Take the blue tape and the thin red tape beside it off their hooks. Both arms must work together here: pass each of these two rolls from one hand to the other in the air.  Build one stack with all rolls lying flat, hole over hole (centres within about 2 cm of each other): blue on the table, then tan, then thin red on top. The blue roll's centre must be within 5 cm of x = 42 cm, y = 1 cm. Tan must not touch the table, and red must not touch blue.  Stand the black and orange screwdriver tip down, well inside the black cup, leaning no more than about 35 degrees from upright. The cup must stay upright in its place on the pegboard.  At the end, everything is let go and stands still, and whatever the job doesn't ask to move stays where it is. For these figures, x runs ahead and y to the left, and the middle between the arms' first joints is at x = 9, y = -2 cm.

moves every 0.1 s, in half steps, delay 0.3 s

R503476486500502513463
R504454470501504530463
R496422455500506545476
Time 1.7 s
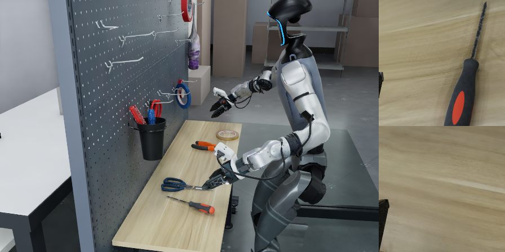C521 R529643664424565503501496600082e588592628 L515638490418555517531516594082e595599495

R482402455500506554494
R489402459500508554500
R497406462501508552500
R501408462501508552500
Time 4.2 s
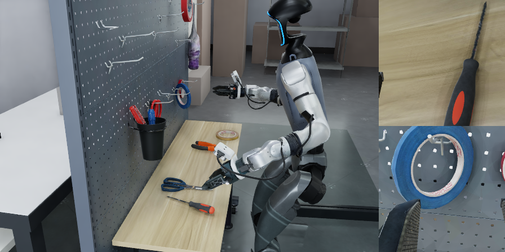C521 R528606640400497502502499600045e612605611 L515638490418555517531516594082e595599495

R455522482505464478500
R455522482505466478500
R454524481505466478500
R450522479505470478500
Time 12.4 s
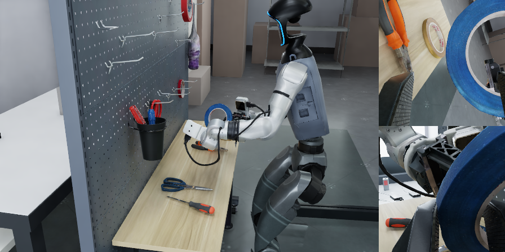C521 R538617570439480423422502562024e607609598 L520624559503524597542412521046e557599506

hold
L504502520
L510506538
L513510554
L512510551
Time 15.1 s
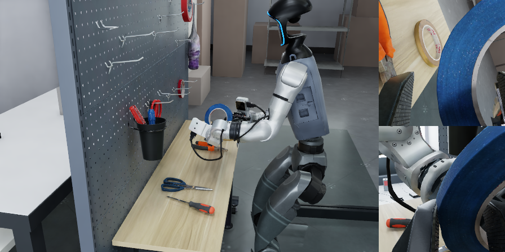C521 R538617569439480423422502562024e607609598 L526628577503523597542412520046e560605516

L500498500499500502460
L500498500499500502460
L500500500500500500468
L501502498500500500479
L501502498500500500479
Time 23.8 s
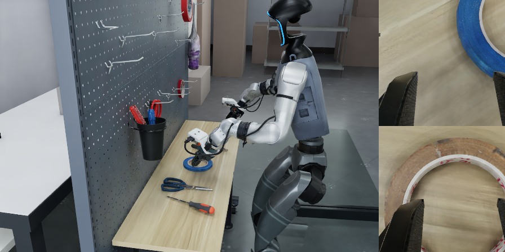C521 R547654657442582502504500600041e602595627 L510649547461577550569489572042e566604506

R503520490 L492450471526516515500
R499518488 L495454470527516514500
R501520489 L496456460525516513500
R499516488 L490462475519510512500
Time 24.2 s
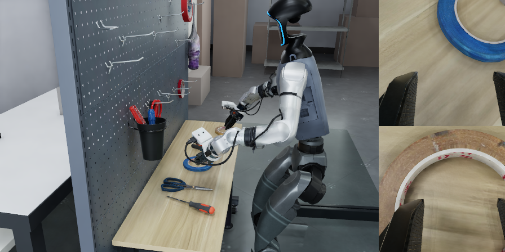C521 R547658657442582502504500600041e599596626 L513643540468564570580479556042e569600497

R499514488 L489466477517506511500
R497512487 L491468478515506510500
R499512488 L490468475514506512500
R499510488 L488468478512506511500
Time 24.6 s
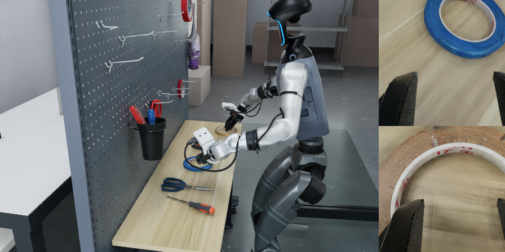C521 R547660657443582503504500600041e597596626 L514639536474555580586475545042e569598495

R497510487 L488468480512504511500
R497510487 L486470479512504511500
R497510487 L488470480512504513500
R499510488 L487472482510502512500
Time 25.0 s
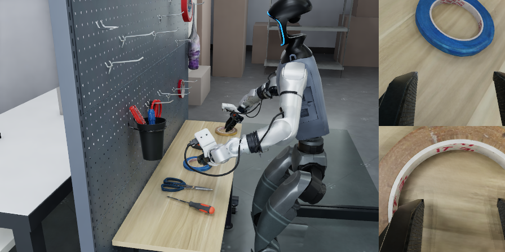C521 R547661657443582503505500600041e596597625 L516638533478549584588473539042e569597494

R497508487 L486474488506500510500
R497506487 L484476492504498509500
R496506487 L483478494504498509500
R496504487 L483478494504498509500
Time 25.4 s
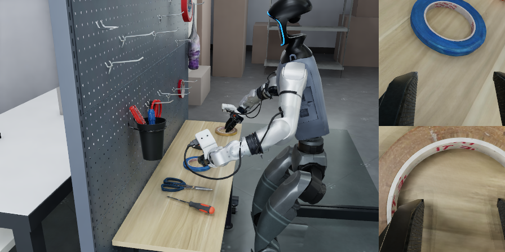C521 R547661657443582503505500600041e596597625 L516637531480545587590472535042e568597495

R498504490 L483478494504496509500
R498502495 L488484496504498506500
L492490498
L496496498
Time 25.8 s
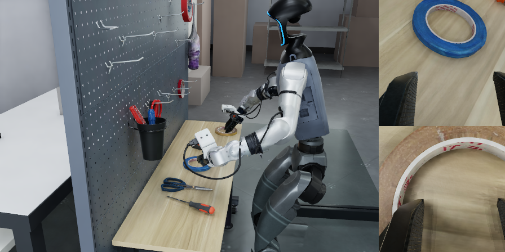C521 R547662656443582501503500600041e595597625 L515635530480544587590474535042e568597494

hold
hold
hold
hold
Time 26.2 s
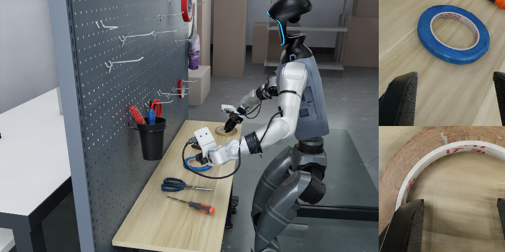C521 R546662655443582501503500600041e596597625 L514634530478543588590475535042e567597494

R500478500
R500452500
R501444516499516502500
R497444537502532505500
R504464549502544505500
R512478555503548504500
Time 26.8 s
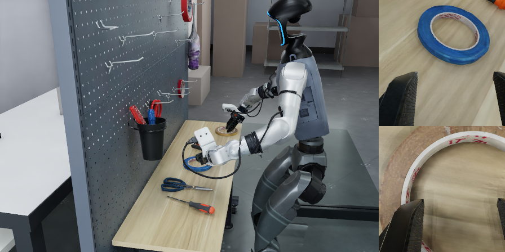C521 R548659655445584500503502600041e599596626 L514634530478543588590475535042e567597494

R516494557503548504500
R517504551501546503500
R511502541501534503500
R507508526501518503500
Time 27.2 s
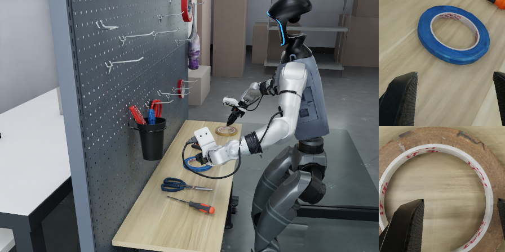C521 R550655661446583513525501597041e602596626 L514634530478543588590475535042e567597494

R502512514502508501500
R499516511
R497514510
R500514509
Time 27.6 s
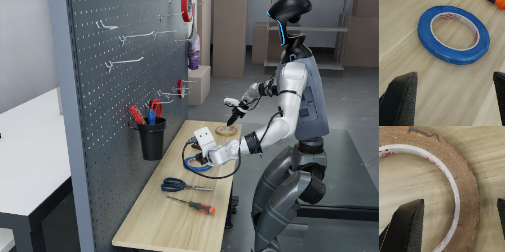C521 R552657666449584521542502591041e600597625 L514634530478543588590475535042e567597494

R499512506
R499512506
R497510505
R497504505
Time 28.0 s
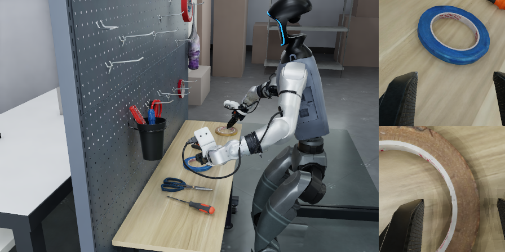C521 R552661666450584522543502590041e597597625 L514634530478543588590475535042e567597494

R499500506
hold
hold
hold
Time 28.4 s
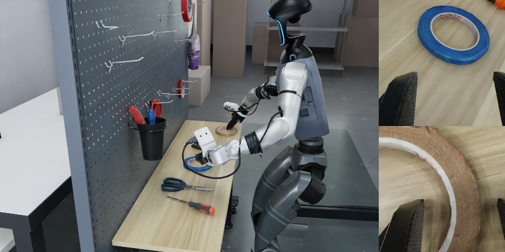C521 R552662667449583523543502590041e594597625 L514634530478543588590475535042e567597494

hold
R501498503502500501460
R501498503502502501460
R499498502502502501472
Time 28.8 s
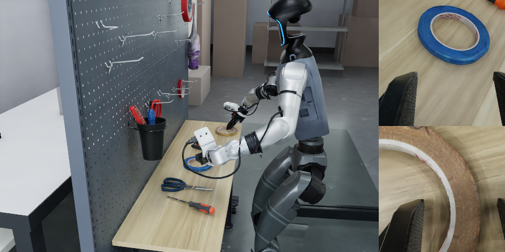C521 R552662667449583523543501590041e594597625 L514634530478543588590475535042e567597494

R497498501500502500483
R497498501499500502483
R500498500499500502483
hold
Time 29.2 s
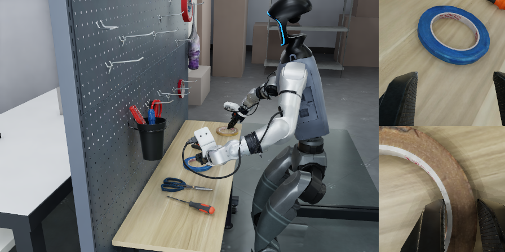C521 R552662667450583523543501590018e594597625 L514634530478543588590475535042e567597494

hold
hold
hold
R497474501
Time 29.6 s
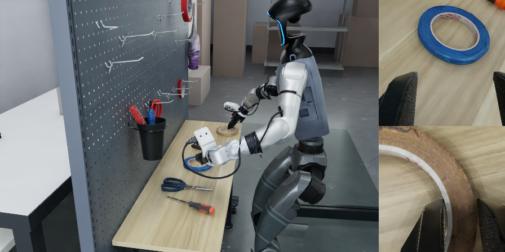C521 R552662667449583523543501590017e594597625 L514634530478543588590475535042e567597494

R497450501
R481422479502496501490
R465406458501492503490
R455430437501486503490
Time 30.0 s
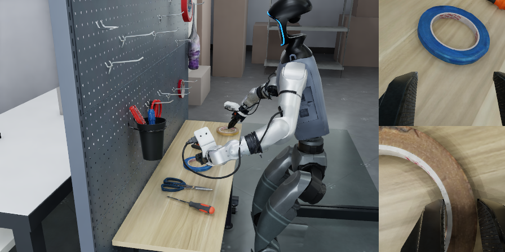C521 R553661667450583523543501590017e596597625 L514634530478543588590475535042e567597494

R455460430501486503490
R456486428502486501490
R472496448500490500490
R472496450500490500490
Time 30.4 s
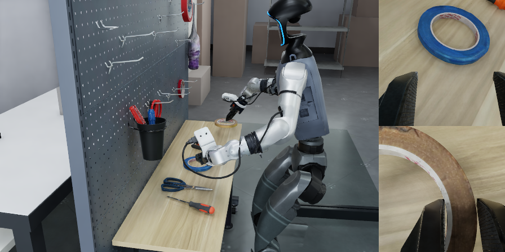C521 R548649660448583520538501593017e604597625 L514634530478543588590475535042e567597494

R465496444502488501490
R456498427500484500490
R470496449502488501490
R470496449502488501490
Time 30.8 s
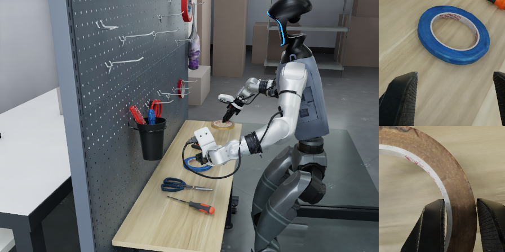C521 R543648650447583517532501595017e603600622 L514634530478543588590475535042e567597494

R464496442502488501490
R457498425500484500490
R472498450503490499490
R472498450503488499490
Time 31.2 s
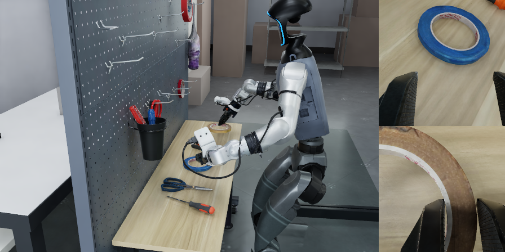C521 R537648639445583512525502597017e600602619 L514634530478543588590475535042e567597494

R464498442503488499490
R456496424502484501490
R471498447502488501490
R472498450504488502490
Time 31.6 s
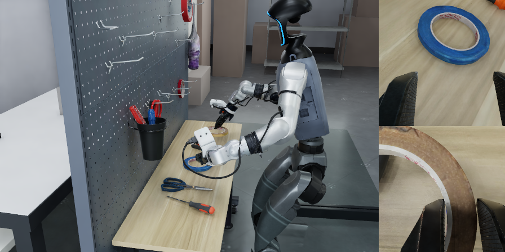C521 R531648629445583508518502598017e596604616 L514634530478543588590475535042e567597494

R464496442504486502490
R454496423502484501490
R471500447503488499490
R472502445503488499490
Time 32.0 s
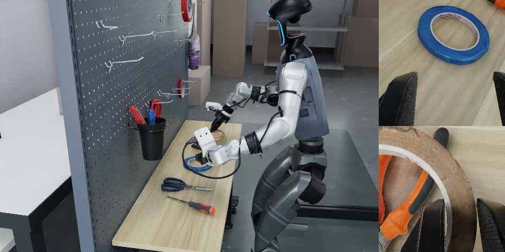C521 R526648619444583505511502599017e591605612 L514634530478543588590475535042e567597494

R465500440503486499490
R456496424502484501490
R469498446502488501490
R470498444502488501490
